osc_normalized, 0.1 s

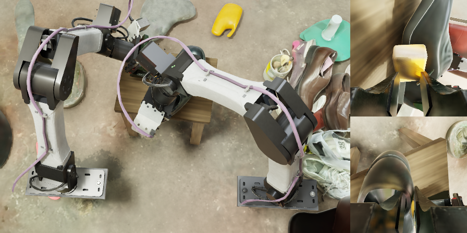R 223 61 353, -15 41 -90, 36 87 33, 13. L 315 58 329, -4 -88 -47, -4 -47 88, 30. Camera -115 -15 1292, 30 2 -95, 5 -100 0

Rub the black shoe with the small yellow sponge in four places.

[0.006, 0.013, 0.000, 0.015, -0.014, 0.019, 1.00, 0.018, -0.009, 0.000, -0.003, -0.005, -0.003, 0.59]
